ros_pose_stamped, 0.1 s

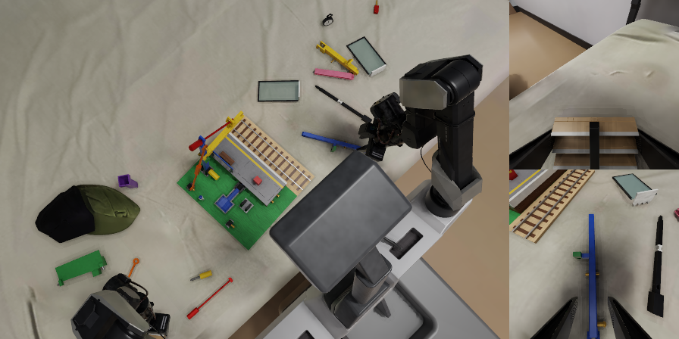R 216 -323 57, 29 17 -94, 53 -85 0, 33. L 225 468 17, -34 36 -87, 73 68 -1, 80. Camera 207 104 1060, 15 -14 -98, -67 -74 0
right_pose: {position: {x: 0.2157, y: -0.3228, z: 0.0573}, orientation: {x: -0.948, y: -0.270, z: -0.164, w: 0.044}}
right_gripper: {position: 0.0334}
left_pose: {position: {x: 0.2247, y: 0.4679, z: 0.0171}, orientation: {x: -0.387, y: -0.885, z: -0.101, w: 0.237}}
left_gripper: {position: 0.0798}

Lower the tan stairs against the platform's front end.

right_pose: {position: {x: 0.2156, y: -0.3227, z: 0.0573}, orientation: {x: -0.948, y: -0.270, z: -0.164, w: 0.045}}
left_pose: {position: {x: 0.2251, y: 0.4680, z: 0.0199}, orientation: {x: -0.388, y: -0.885, z: -0.103, w: 0.236}}
left_gripper: {position: 0.0383}
